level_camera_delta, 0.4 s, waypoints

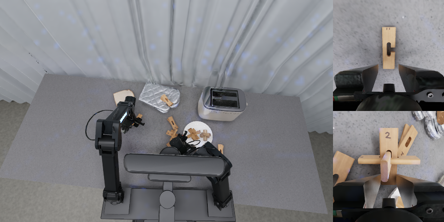R 84 1018 256, -4 74 67, 42 -60 68, 27. L -200 1019 354, 0 100 1, 87 1 -49, 41. Camera 1054, 1 92 39, 100 -1 0

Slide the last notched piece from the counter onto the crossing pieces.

R500500500500501500510 L500500500500500500501
